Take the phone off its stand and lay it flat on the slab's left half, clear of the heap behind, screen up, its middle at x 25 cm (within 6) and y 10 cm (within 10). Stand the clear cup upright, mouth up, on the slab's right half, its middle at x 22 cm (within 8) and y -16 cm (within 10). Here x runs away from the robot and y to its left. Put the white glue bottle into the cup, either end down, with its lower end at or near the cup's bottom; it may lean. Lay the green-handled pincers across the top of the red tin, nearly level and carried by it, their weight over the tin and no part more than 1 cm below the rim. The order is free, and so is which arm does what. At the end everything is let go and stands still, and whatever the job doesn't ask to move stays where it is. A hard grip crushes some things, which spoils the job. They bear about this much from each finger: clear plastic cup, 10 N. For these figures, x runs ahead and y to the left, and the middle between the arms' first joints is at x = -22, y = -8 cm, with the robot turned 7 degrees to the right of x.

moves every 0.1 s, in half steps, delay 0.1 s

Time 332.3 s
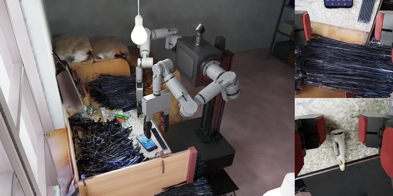C535 R483819656499600500495500600058e495677716 L511782558501600498588500547106e554712530

R500502500500500500492
R500502500500500500507
R500502500500500500487
R500504500500500500487
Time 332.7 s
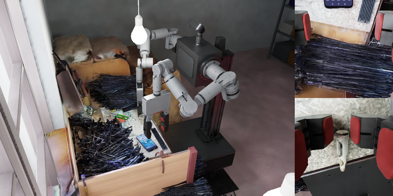C535 R483819656499600500495500600031e494677717 L511782558501600498588500547106e554712530

R500506500500500500492
R500506500500500500487
R500506500500500500479
R500504500
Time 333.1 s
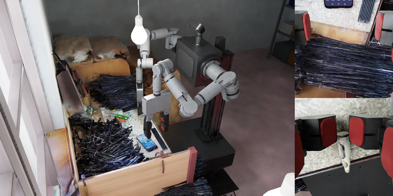C535 R483820656499600500495499600006e494678716 L511782558501600498588500547106e554712530

hold
hold
hold
R500498500
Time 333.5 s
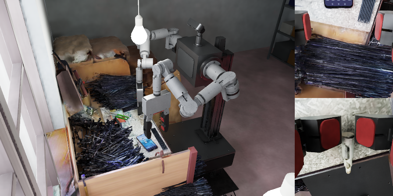C535 R483820656499600501495499600003e494678716 L511782558501600498588500547106e554712530

R500494500
R500490500
R500490500
R500490500
R499490499
R499494499
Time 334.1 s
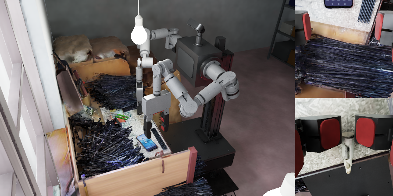C535 R483818656499600501495499600003e494677717 L511782558501600498588500547106e554712530

hold
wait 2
R501480501
R500462503
R499438504
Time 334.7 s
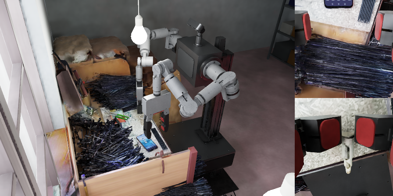C535 R483815656499600501495499600003e494675717 L511782558501600498588500547106e554712530

R499420507
R493412502499498504498
R486412495499496507498
R467420474498490520498
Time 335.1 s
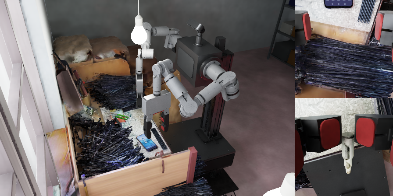C535 R482799657497600500494500600003e498666720 L511782558501600498588500547106e554712530

R451426456496486534498e568440478
R438438434493480544498e580442470
R426446423493478550498
R431460425491478546498
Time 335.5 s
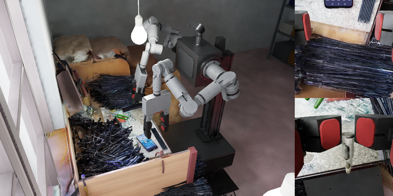C535 R471784647472596495483500599003e510655717 L511782558501600498588500547106e554712530

R438474431490480542498
R450482439489484536498
R460488448492486530498e499514489
R466492454492486527498e477524493
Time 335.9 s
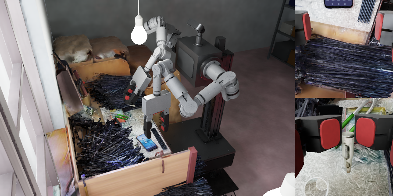C535 R458778633447583484470500596003e521652712 L511782558501600498588500547106e554712530

R469496456491486525498
R475498459490486523498
R482500463490486523498
R485498463489484525498e467538492
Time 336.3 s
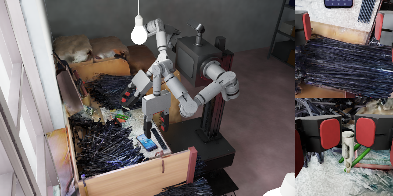C535 R452778624435570472461500592003e517658709 L511782558501600498588500547106e554712530

R491500465489484525498e467544492
R497500468487482523498
R503500470487480523498
R516502476486476525498e467558492
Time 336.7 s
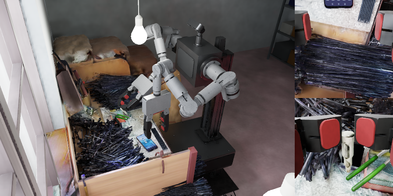C535 R450778618428555458450500587003e512666707 L511782558501600498588500547106e554712530

R530502478483474525498e461572492
R546498485481470521498
R558500495483466519498
R584500508484462515498e460570512
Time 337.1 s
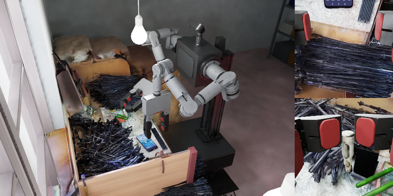C535 R458778614431536438433500575003e506679705 L511782558501600498588500547106e554712530

R602498518487458512498e452574524
R598498526491462508498
R591496530493466505498
R575496527496474502498e470526527
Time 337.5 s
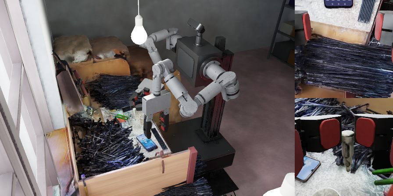C535 R477778618449525418415499553003e499691708 L511782558501600498588500547106e554712530

R561496522499480501498e464522535
R540496515500486500498
R526498510500490500498
R514498505e483512519
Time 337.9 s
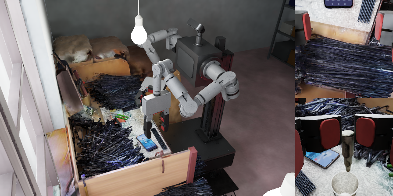C535 R489778622460524411409499541003e494694713 L511782558501600498588500547106e554712530

R503500503e483512519
hold
hold
hold
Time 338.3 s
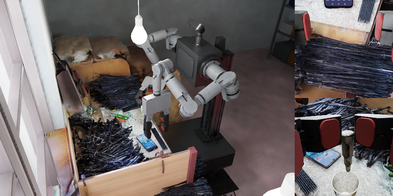C535 R490777623461524411408499540003e492696715 L511782558501600498588500547106e554712530

hold
R503514505
R509526511
R508538509e484556518
R505544507e482562524
R502550504
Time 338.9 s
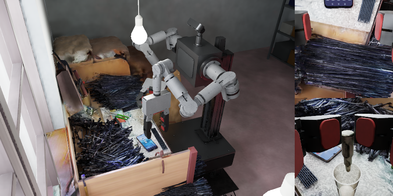C535 R491783625461524411408499540003e491703716 L511782558501600498588500547106e554712530

R501550501
R501544499
R501540501e494544519
R501530501e490538523
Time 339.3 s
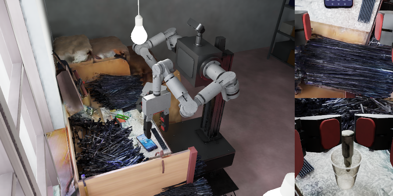C535 R491793625461524411408499540003e490713718 L511782558501600498588500547106e554712530

R500524500
R500514500
hold
hold
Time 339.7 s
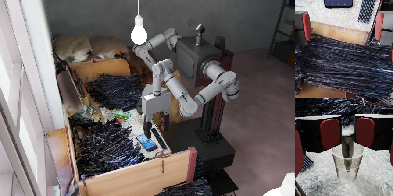C535 R491797625461524411408499540003e489718720 L511782558501600498588500547106e554712530

hold
R500502500
R500504500
R500502500500500500514
R500500500500500500510
R500500500500500500509
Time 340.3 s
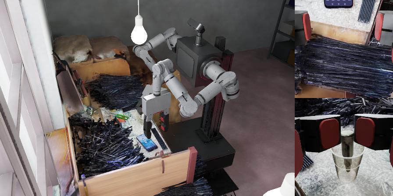C535 R491797625461524411408499540004e489718720 L511782558501600498588500547106e554712530

R500502500500500500509
R500502500500500500509
R500500500500500500512
R500500500500500500508
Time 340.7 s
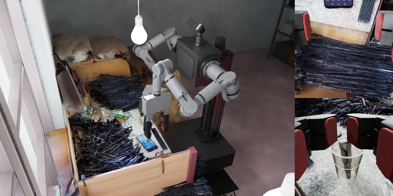C535 R491797625461524411408499540022e489719720 L511782558501600498588500547106e554712530

hold
R500500500500500500512
hold
hold
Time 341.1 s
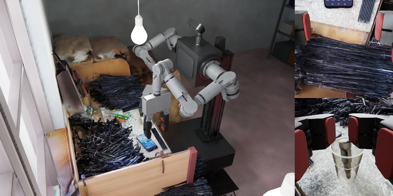C535 R491797625461524411408499540025e489719720 L511782558501600498588500547106e554712530

hold
R500500500500500500514
hold
hold
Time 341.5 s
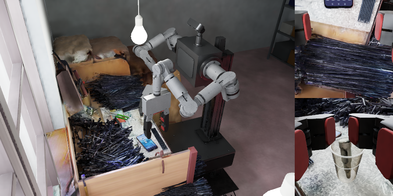C535 R491797625461524411408499540022e489719720 L511782558501600498588500547106e554712530

R500500500500500500507
R500500500500500500508
hold
hold
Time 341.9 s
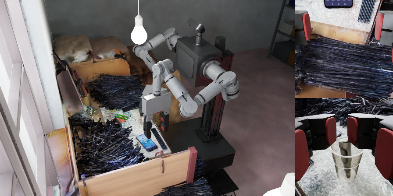C535 R491798625461524411408499540019e489719720 L511782558501600498588500547106e554712530

R500500500500500500509
R500500500500500500510
hold
hold
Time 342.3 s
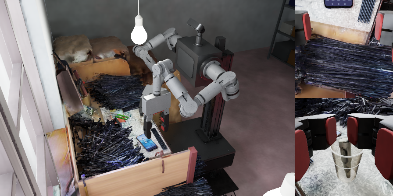C535 R491798625461524411408499540019e489719720 L511782558501600498588500547106e554712530

R500500500500500500509
hold
hold
hold
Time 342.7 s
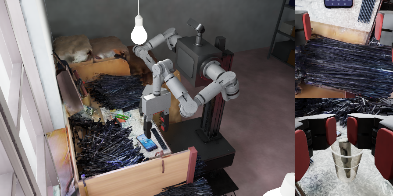C535 R491798625461524411408499540019e489719720 L511782558501600498588500547106e554712530

R500500500500500500509
R500500500500500500510
hold
hold
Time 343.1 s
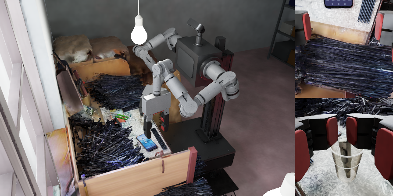C535 R491798625461524411408499540015e489719720 L511782558501600498588500547106e554712530

R500500500500500500514
hold
hold
R500500500500500500506
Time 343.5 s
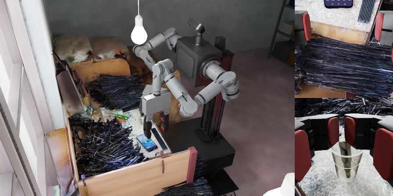C535 R491798625461524411408499540017e489719720 L511782558501600498588500547106e554712530

R500500500500500500509
hold
hold
R500500500500500500508
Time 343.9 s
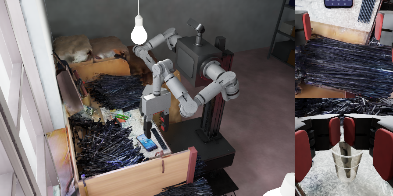C535 R491798625461524411408499540019e489719720 L511782558501600498588500547106e554712530

R500500500500500500508
hold
hold
R500500500500500500510
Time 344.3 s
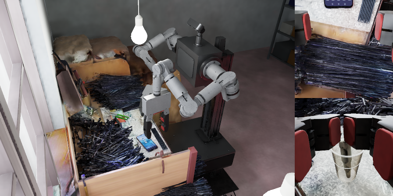C535 R491798625461524411408499540019e489719720 L511782558501600498588500547106e554712530

R500500500500500500507
hold
hold
R500500500500500500508
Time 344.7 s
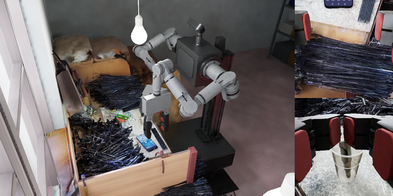C535 R491798625461524411408499540020e489719720 L511782558501600498588500547106e554712530

R499498501500500500528
R500498500500500500518
R500496500500500500534e491504513
R500494500500500500533e490504518
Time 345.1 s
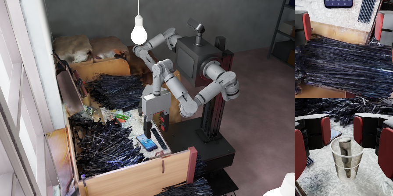C535 R491797625461524411408499540058e489719721 L511782558501600498588500547106e554712530

R500488500500500500538
R500486500500500500529
R500492500500500500509
hold
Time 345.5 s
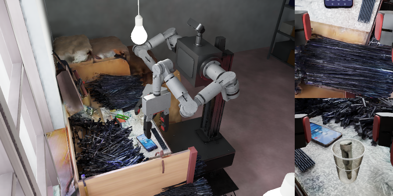C535 R492796625462524411408500540106e488718723 L511782558501600498588500547106e554712530

hold
hold
R500476503
R502456507
R468440503506510505500
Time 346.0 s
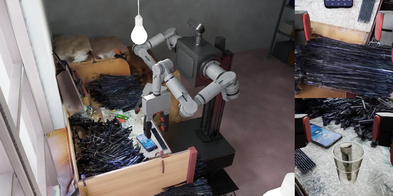C535 R492793625462525411408500540106e487714723 L511782558501600498588500547106e554712530

R436434499513518509500
R402452493522524512500
R379480488528528514500
R376490491528530511500
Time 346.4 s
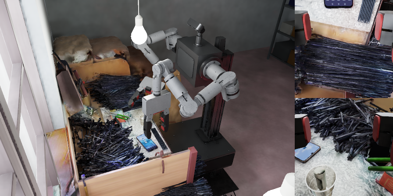C535 R476782625448531421415488551106e487698722 L511782558501600498588500547106e554712530

R376488494527530508500
R380490503527530503500
R384490509525530499500
R386494519524530492500
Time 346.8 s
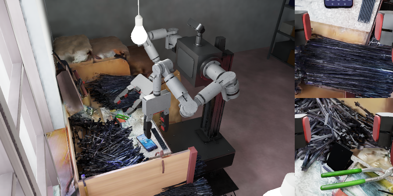C535 R450779624430542442429472565106e490683720 L511782558501600498588500547106e554712530

R387496522523530486500
R385502529517528478500
R385508539510528471500e483486531
R381510544501526466500e469498550
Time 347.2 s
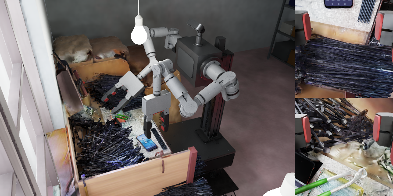C535 R425778628427558464440469573106e491675723 L511782558501600498588500547106e554712530

R380514551492524464500
R384522552484518467500
R388530553477514472500
R395542551481506483500
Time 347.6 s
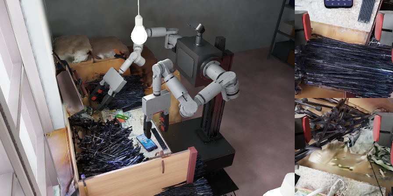C535 R400781638437572470446488583106e484677734 L511782558501600498588500547106e554712530

R403558555487502491500e473536548
R428566538493498496500e486536519
R450566520
R473552506
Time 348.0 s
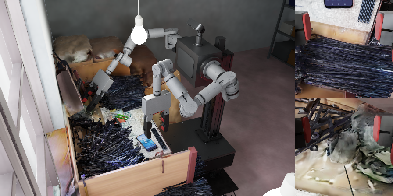C535 R381793649441573465447498585106e478685743 L511782558501600498588500547106e554712530

R490540496
R494518497
R501506499
hold
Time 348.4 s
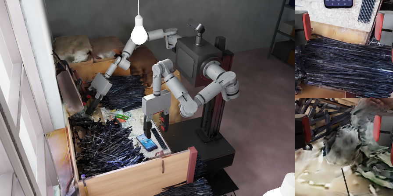C535 R378799648442573465447499585106e477691741 L511782558501600498588500547106e554712530

hold
R493506496499500501479
R486512495497500503479
R480516495497500503475
R477518496497500503471
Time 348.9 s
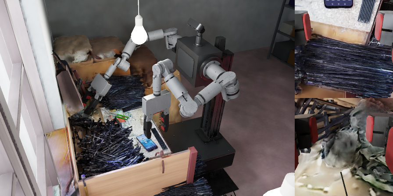C535 R376801648441572464447499585074e477693741 L511782558501600498588500547106e554712530

R478520494497500503470
R478520494497500503482
R481516494
R486512495499498501479
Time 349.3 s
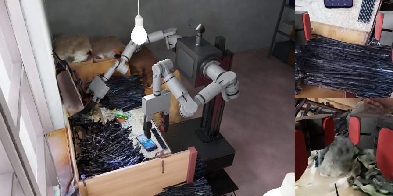C535 R371805647439570463447499585029e477698739 L511782558501600498588500547106e554712530

R496508496499500501486
R499502499499500501506
hold
hold
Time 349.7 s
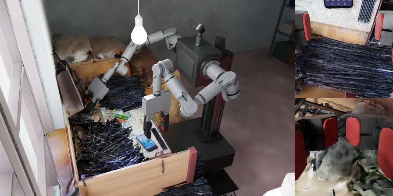C535 R370806646439569462446499584009e477701738 L511782558501600498588500547106e554712530

hold
hold
hold
hold
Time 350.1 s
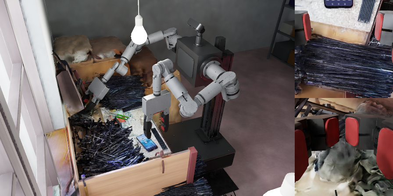C535 R370806646439569461446500584007e477701738 L511782558501600498588500547106e554712530

R500502500
R500504500
R501506501
R501506501
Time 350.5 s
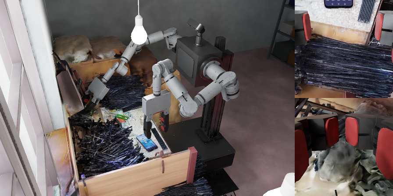C535 R370806646439569461446500584011e477701738 L511782558501600498588500547106e554712530

R500506500
R500506500500500500506
R500504500500500500506
R500502500500500500506
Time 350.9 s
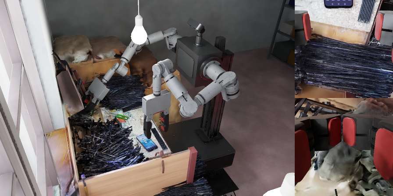C535 R370807646439569461446500584005e477701738 L511782558501600498588500547106e554712530

R500504500500500500506
R500504500500500500506
R500506500500500500506
R499504499
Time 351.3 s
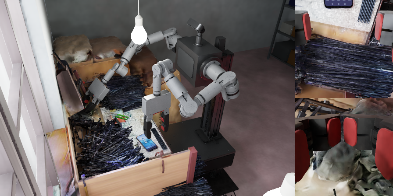C535 R370808646439569461447500585007e477702737 L511782558501600498588500547106e554712530

R500504500e504498490
R500506500
R499504499
hold
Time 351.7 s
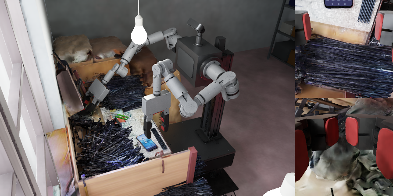C535 R370810647439569462446499584012e478702736 L511782558501600498588500547106e554712530

R501504499
R500504500
R500506500500500500505
R500506500500500500506
